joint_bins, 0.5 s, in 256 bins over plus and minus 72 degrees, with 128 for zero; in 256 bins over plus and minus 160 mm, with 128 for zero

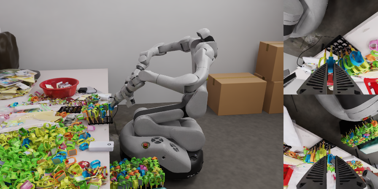R joints -19 -56 -77 -122 -94 39 18, 300 46 154, 49 59 -64, -77 64 0, 26. L joints 46 61 38 -104 124 -50 21, 375 157 127, 51 -53 -68, 70 71 -2, 16. Base. Camera 258 1865 829, -5 -94 -34, -100 5 0

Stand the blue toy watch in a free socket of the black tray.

128 128 128 128 128 128 128 55 128 128 129 129 129 129 128 28 128 128 128
